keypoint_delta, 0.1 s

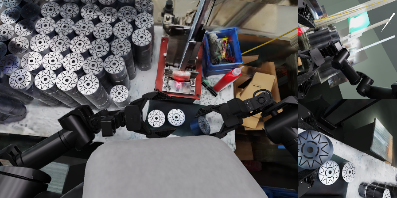R 201 748 87, -70 67 -24, -23 11 97, 75. L 89 570 110, 99 -14 4, 9 38 -92, 92. Camera 849, 0 96 27, 100 0 0

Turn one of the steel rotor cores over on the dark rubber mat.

R506494501474477517486476484 L510512498497496494500493494
